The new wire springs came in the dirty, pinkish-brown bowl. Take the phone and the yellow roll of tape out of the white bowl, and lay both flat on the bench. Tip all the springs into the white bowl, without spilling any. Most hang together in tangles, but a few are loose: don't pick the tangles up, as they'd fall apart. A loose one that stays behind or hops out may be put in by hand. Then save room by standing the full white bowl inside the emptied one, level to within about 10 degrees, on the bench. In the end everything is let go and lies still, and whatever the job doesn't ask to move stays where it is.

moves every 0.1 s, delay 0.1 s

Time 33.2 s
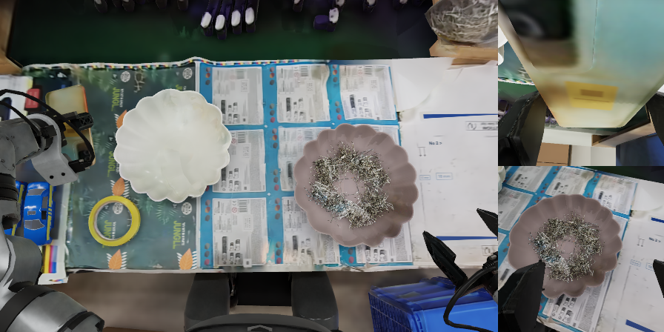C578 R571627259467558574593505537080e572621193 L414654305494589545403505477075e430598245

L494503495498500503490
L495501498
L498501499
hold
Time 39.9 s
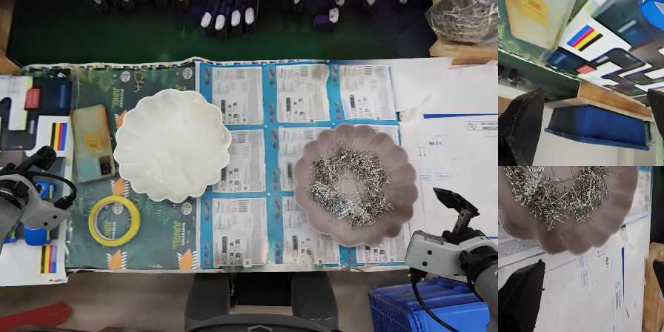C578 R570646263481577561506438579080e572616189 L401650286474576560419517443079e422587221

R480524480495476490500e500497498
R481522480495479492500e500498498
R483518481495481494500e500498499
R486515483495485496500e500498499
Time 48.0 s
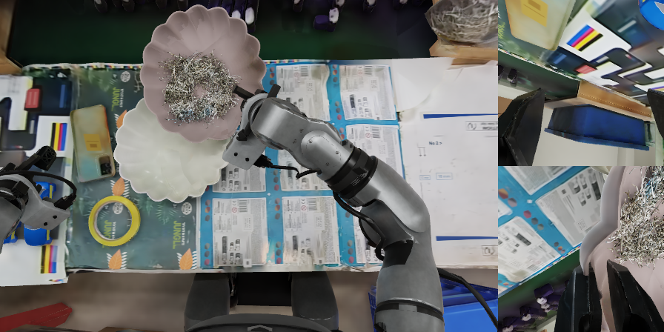C578 R498644310477584548414459531011e546613260 L401650286474576560419517443079e422587221

hold
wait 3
R500497503504499498490
R501494506508497495490
R501493508510496494490
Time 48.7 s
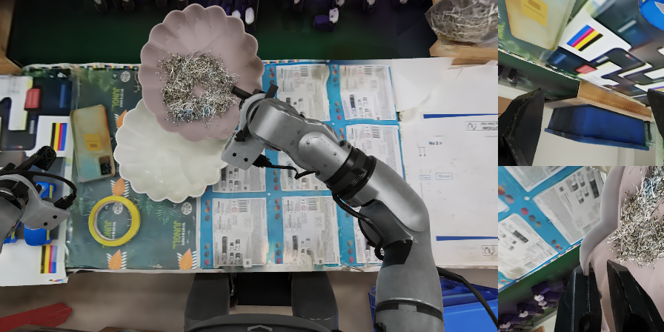C578 R498643311478583551413459529011e546612260 L401650286474576560419517443079e422587221

R502493509510495493490
R501494508510495493490
R501494509510495493490
R501494509510495494490
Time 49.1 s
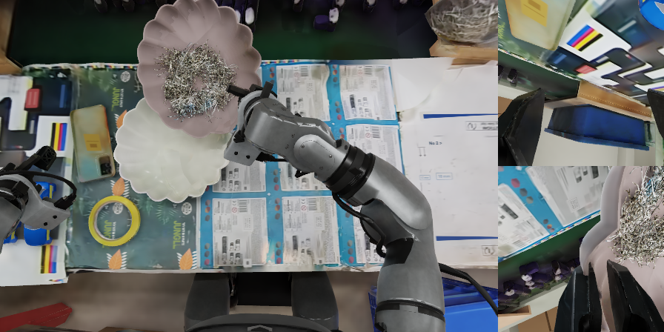C578 R498640313481578559409464519011e546610261 L401650286474576560419517443079e422587221

R501494509510495493490
R501493511512494492490
R500491513515493490490
R499489510516493490490
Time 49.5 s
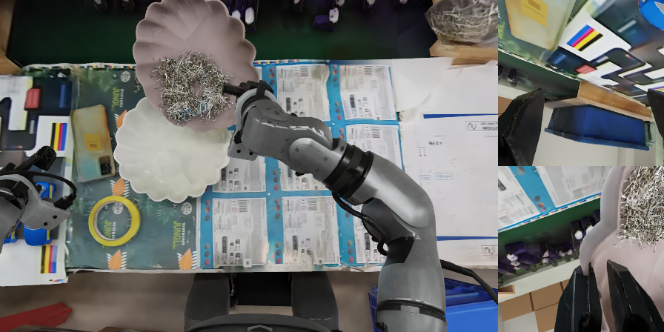C578 R498638317483572568405471507011e546609262 L401650286474576560419517443079e422587221

R499489507515494490490
R496489502515494490490
R494488499515494490490
R494488497515495491490
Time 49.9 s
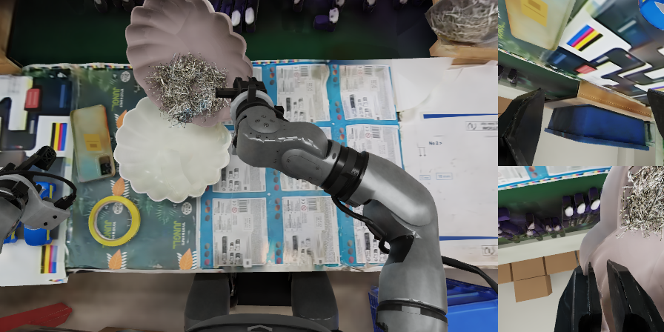C578 R496634318485561578402483494011e546608262 L401650286474576560419517443079e422587221

R494487496514496493490
R495487496514496494490
R495487495514496494490
R495487495514496493490
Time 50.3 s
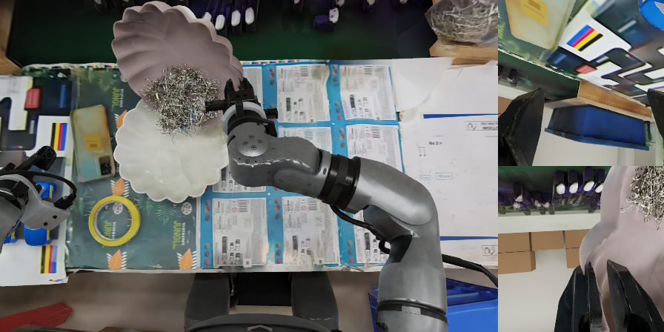C578 R493630316484550585401494484011e546608262 L401650286474576560419517443079e422587221

R496487495514497493490
R497487494514498494490
R496488493514498494490
R495487491515497494490
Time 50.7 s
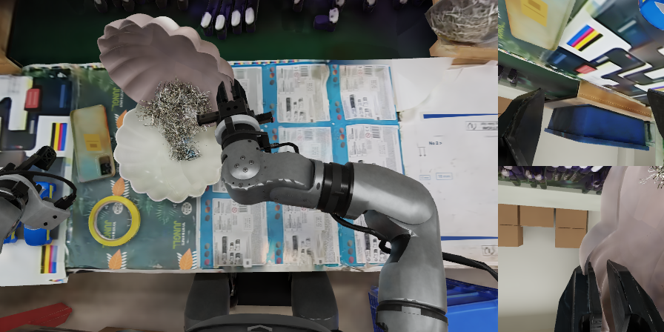C578 R490627313482538591403506478010e545607262 L401650286474576560419517443079e422587221

R495487490516497493490
R496487489517497493490
R496487489518497493490
R497485489517497494490e498491503
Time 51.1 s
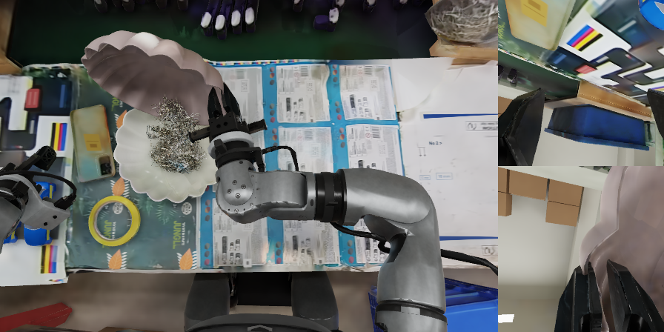C578 R487622309478523595405519474010e544607263 L401650286474576560419517443079e422587221

R498484490516498495490e497487504
R500484492513499496490
R502487494511500496490
R504487497507501497490
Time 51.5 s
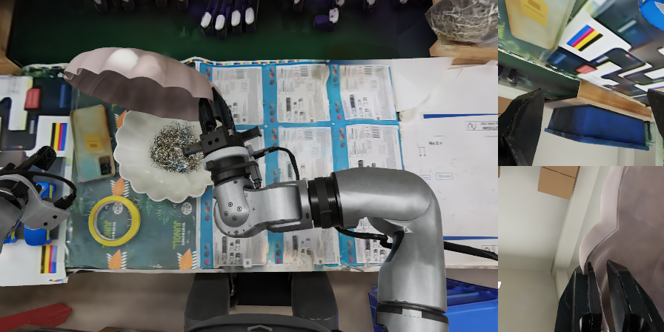C578 R485616305473508596409530472010e543603264 L401650286474576560419517443079e422587221

R505487501504502499490
R508486503501501500490
R509483504498500502490e509481501
R512480503495497504490e518477499
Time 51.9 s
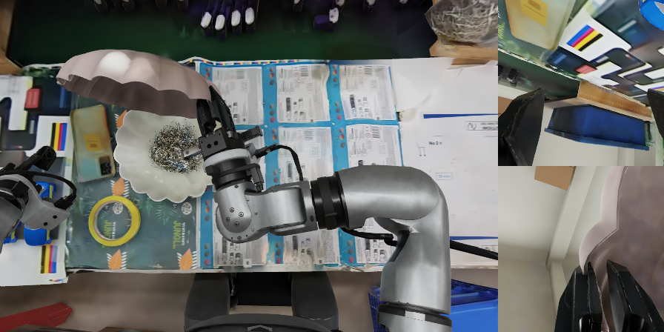C578 R485612304471504596410534471010e545599264 L401650286474576560419517443079e422587221

R513482501492493506490
R511494501493496504490
R504495501497499503490
R500497501
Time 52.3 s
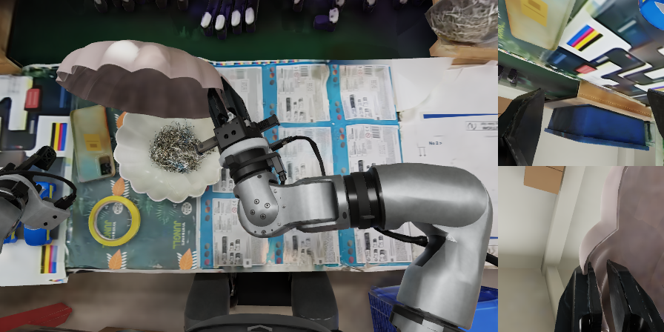C578 R488607304464510593412529463010e551593263 L401650286474576560419517443079e422587221

R504497504500503502490
R504497505500503502490
R505497506501503502490
R504499505500503501490
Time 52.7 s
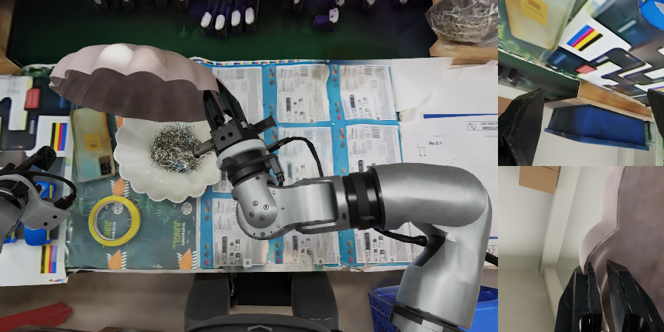C578 R487606303463510592412528461010e551593263 L401650286474576560419517443079e422587221

R504500503
R502499502
hold
hold
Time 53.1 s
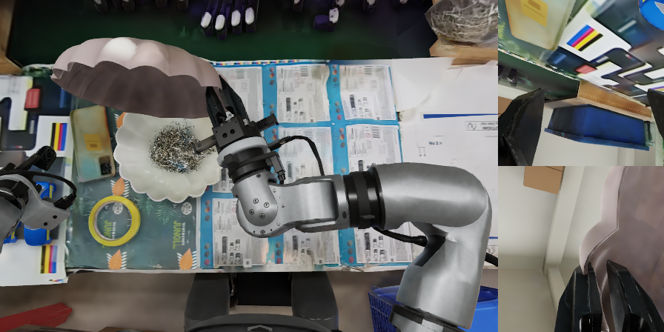C578 R488606304465509593411527463010e551593263 L401650286474576560419517443079e422587221

hold
R501502500499500501490e501502500
R503507501495502505490e502507499
R505512501489504510490e504514498
R509517501482506516490e506521497
R512522501477509521490e507526495
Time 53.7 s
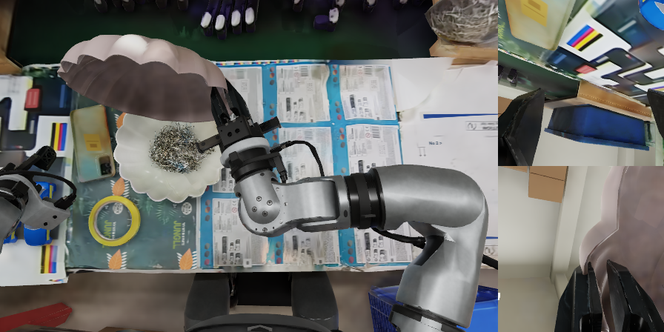C578 R490610304467515593408517465010e552597262 L401650286474576560419517443079e422587221

R516526501473512525490e509530492
R521530501470516528490e509534488
R525534500468519531490e511536484
R529538498467522532490e511537480
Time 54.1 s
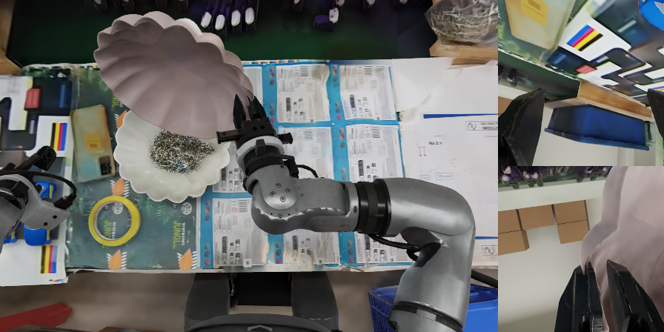C578 R498622305477538590404479484010e556608258 L401650286474576560419517443079e422587221

R533540495466525532490e511536476
R536543491466527532490e511534472
R537543487468528531490e511531469
R537542483470528528490e510527467
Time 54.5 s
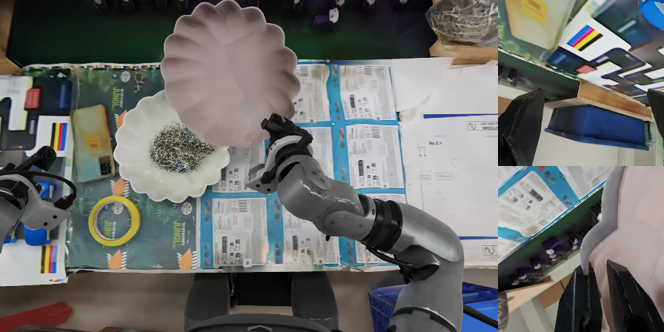C578 R512639302486566574422447532010e560621249 L401650286474576560419517443079e422587221

R535540479472528525490e508523467
R532536477475526523490e507519468
R528531476479523519490e506514471
R522525477483519516490e505511475
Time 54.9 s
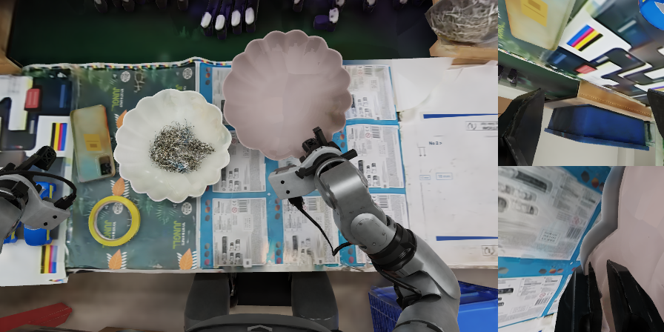C578 R527655294488584553459448575010e563630237 L401650286474576560419517443079e422587221

R514517482488514512490e503507481
R505510487493507508490e501505488
R497503494498501504490e500502495
R493500496500498502490
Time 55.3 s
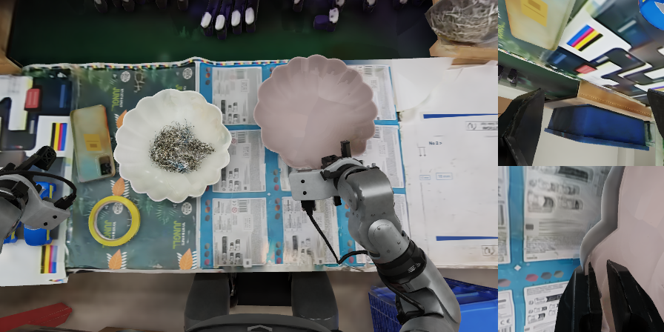C578 R535662288487590542481456588010e564632230 L401650286474576560419517443080e422587221

R491499497501497502490
R491499497501496502490
R491499497501496501490
R491499497501496501490
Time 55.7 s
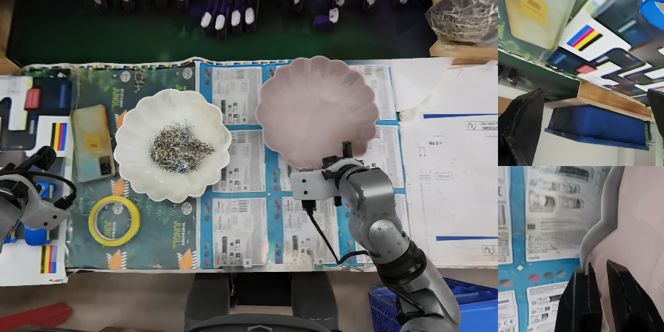C578 R535662288486590542483456588010e564632230 L401650286474576560419517443080e422587221

R492499497501497501490
R495500498
R497500499
hold
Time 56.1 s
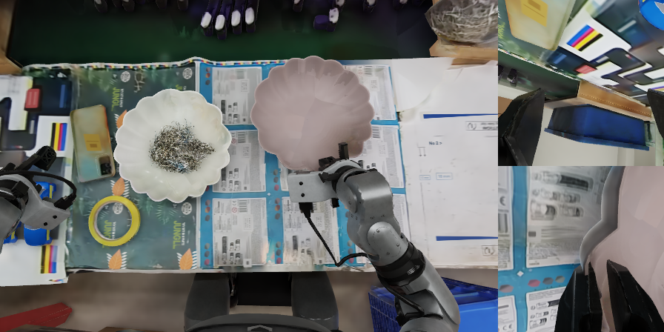C578 R533662287484589543481455587010e564633229 L401650286474576560419517443080e422587221

hold
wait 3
R500505500500500499490
R499510500500500498490
R500515500
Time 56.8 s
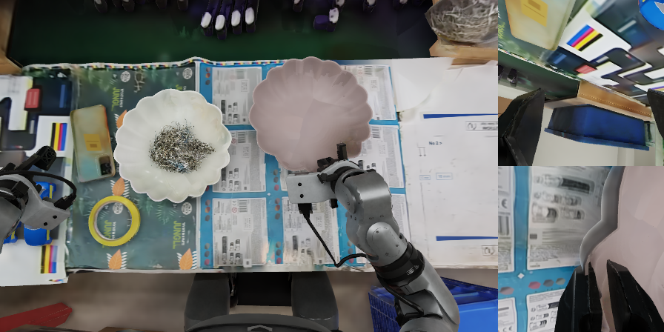C578 R532662287484589543481455587010e563633229 L401650286474576560419517443080e422587221

R502518499499501497490
R502513500
R502509500e503497502
R502507500e505496502
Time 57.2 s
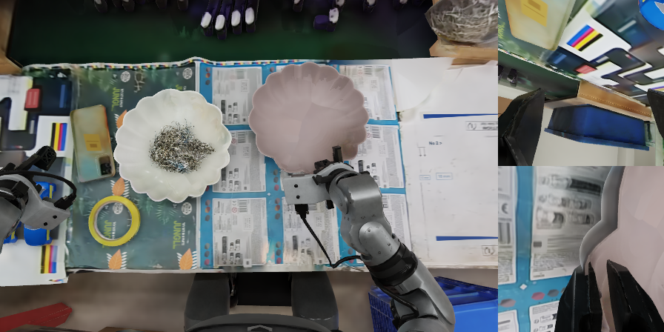C578 R532667287486589543480455587010e562634229 L401650286474576560419517443080e422587221

R501505499499500500534
R500505498498500500534
R502504498498500500526
R502504497498501500507
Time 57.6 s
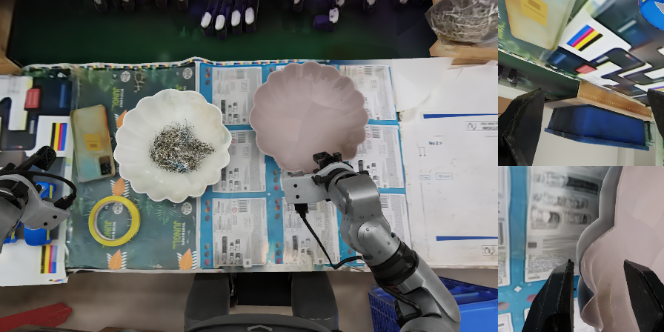C578 R532667288486589544479454586039e563633229 L401650286474576560419517443080e422587221

R502504497
R503504497
R502504497
R502497495
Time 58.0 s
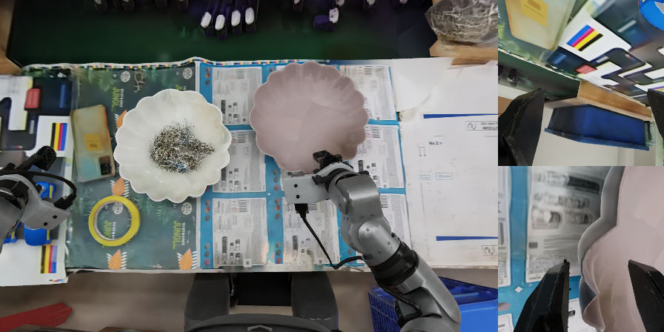C578 R532668288486589544480454587043e564633229 L401650286474576560419517443080e422587221

R503491494
R503481491
R504476490
R504477493501500500537
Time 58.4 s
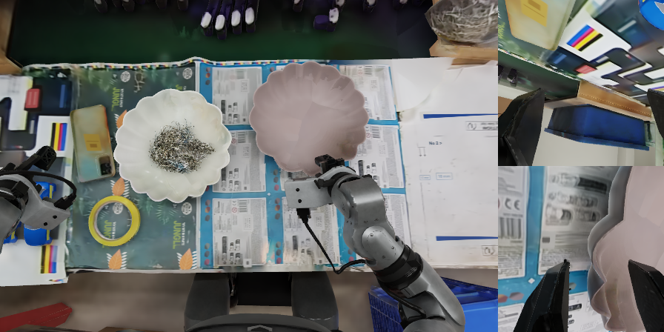C578 R533665285486590541479457588043e565632228 L401650286474576560419517443080e422587221

R505481496502501500537e511490503
R507482499502502502523e514487503
R507480499502501504506
R510475502503502507500
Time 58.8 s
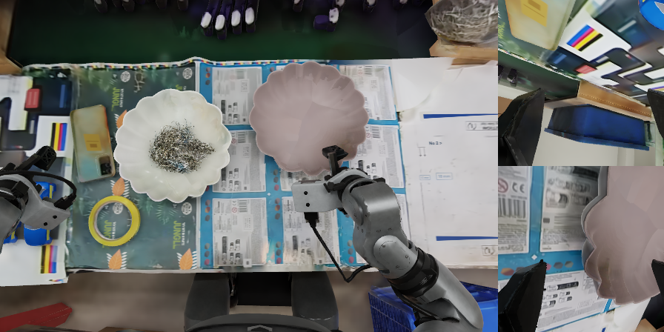C578 R535658283487589543480455587078e569628228 L401650286474576560419517443080e422587221

R516468507506504509500
R522463512508505511500
R524459515509506512500e518480490
R517471512506504509500e513484495
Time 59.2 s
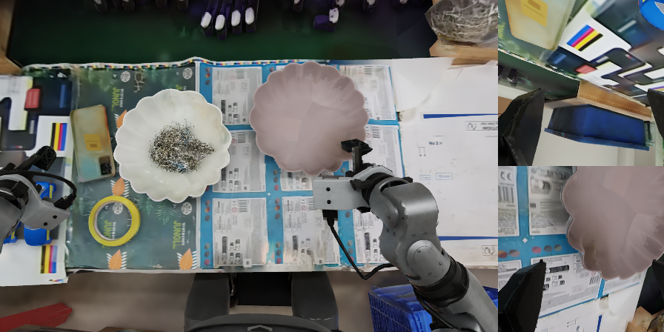C578 R541648285480585549489449585078e573625226 L401650286474576560419517443080e422587221

R507485506503502505500
R501495502
R502498502
R503499502
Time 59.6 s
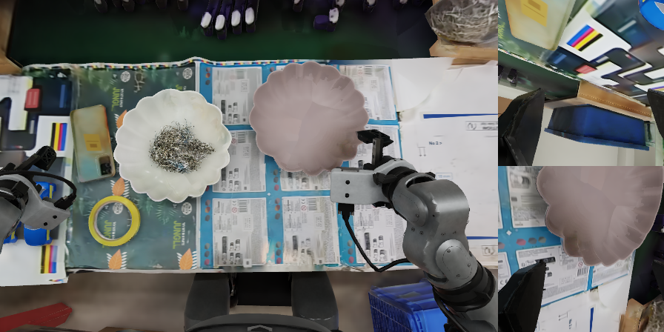C578 R544643287477582552494445583078e576621225 L401650286474576560419517443080e422587221

R503499502
R502499502
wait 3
L504501500501500498500e500500500
L516503502502499493500e500499500
L533507503503498486500e500499499
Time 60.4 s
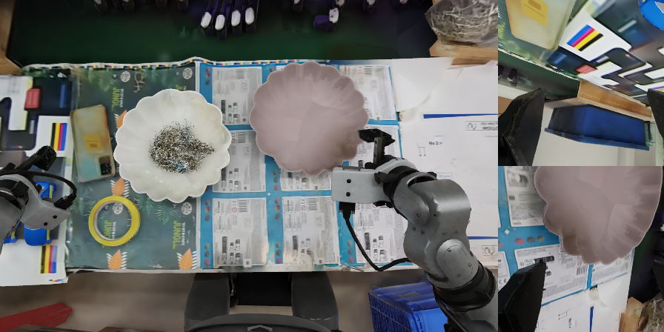C578 R544643287477582553495445583078e576621225 L402650286475576560419518443080e422587221

L549510502502496478500e500499499
L560512498501494473500e500498499
L568512493498492469500e501498499
L571512486495490468500e501498499
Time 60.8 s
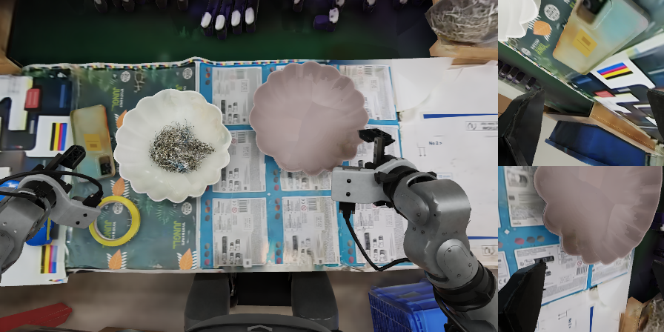C578 R544643287477582553495445583078e576621225 L418653286492579560429538440080e422587220

L571511479491490468500e501498499
L566509475489490471500e501498499
L559508472487492475500e500499499
L546507474488493481500e500499499
